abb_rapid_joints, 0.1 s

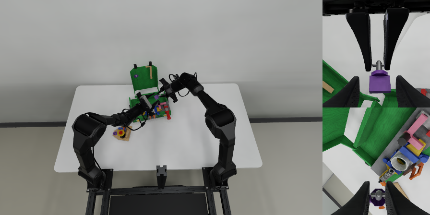R joints 23 118 -99 35 56 53, 420 -22 197, 17 59 -79, -66 -54 -53, 17. L joints -30 109 -46 20 -52 24, 398 16 193, 70 -70 -15, -65 -54 -54, 38. Camera -126 -9 991, 50 -1 -87, -2 -100 1
T_ROB_R: MoveAbsJ [22.9,117.6,-98.8,34.5,55.9,52.5], vmax, fine, tool0;
T_ROB_R: g_MoveTo 16.7;
T_ROB_L: MoveAbsJ [-29.5,109.3,-46.5,19.9,-51.9,24.0], vmax, fine, tool0;
T_ROB_L: g_MoveTo 38.3;

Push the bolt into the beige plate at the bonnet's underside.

T_ROB_R: g_MoveTo 0.0;
T_ROB_L: MoveAbsJ [-30.2,110.6,-48.4,18.9,-50.1,24.0], vmax, fine, tool0;
T_ROB_L: g_MoveTo 39.1;
